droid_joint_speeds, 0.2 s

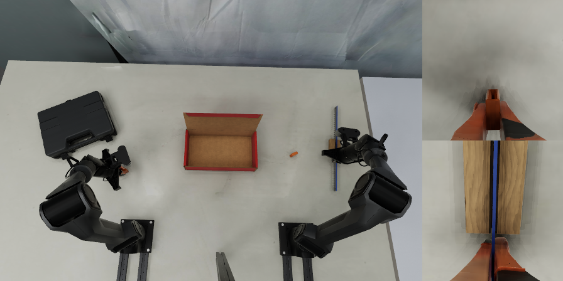R joints -33 113 -63 2 41 -26, 297 -475 18, 5 0 -100, -13 -99 -1, 2. L joints 33 102 -37 -24 34 115, 227 378 19, 2 -19 -98, -90 -43 6, 10. Camera 60 22 971, 31 0 -95, 2 -100 0

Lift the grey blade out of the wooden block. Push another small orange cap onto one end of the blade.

[0.00, -0.05, -0.03, 0.00, 0.08, 0.00, 1.00, 0.01, -0.21, -0.10, 0.17, 0.29, -0.19, 1.00]
